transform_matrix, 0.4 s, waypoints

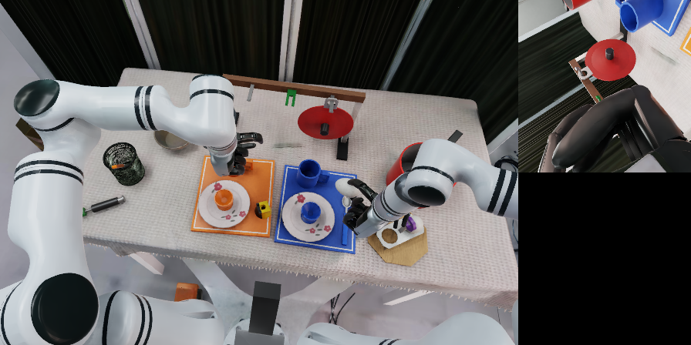R 363 -163 135, 93 21 -31, -24 -28 -93, 43, tips -24 96 120, -41 131 137, -37 79 86, -44 88 62, -63 86 55. L 405 65 215, 69 -64 -34, 10 55 -83, 27, tips 5 94 113, 25 118 141, 24 83 82, 40 84 70, 57 81 61. Camera 5 1 834, 47 7 -88, 15 -99 0
right matrix: 0.286 -0.241 0.927 0.363 -0.935 -0.283 0.215 -0.163 0.211 -0.928 -0.306 0.135; gripper: 0.043; thumb: -0.024 0.096 0.120; index: -0.041 0.131 0.137; middle: -0.037 0.079 0.086; ring: -0.044 0.088 0.062; little: -0.063 0.086 0.055
left matrix: -0.716 0.103 0.691 0.405 -0.536 0.553 -0.638 0.065 -0.448 -0.827 -0.341 0.215; gripper: 0.027; thumb: 0.005 0.094 0.113; index: 0.025 0.118 0.141; middle: 0.024 0.083 0.082; ring: 0.040 0.084 0.070; little: 0.057 0.081 0.061

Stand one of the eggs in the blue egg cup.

right matrix: 0.167 -0.111 0.980 0.389 -0.971 0.156 0.183 -0.118 -0.173 -0.982 -0.082 0.151; gripper: 0.000
left matrix: -0.783 0.407 0.471 0.412 -0.362 0.318 -0.876 0.016 -0.506 -0.857 -0.101 0.188; gripper: 0.063; thumb: 0.007 0.088 0.123; index: 0.025 0.134 0.144
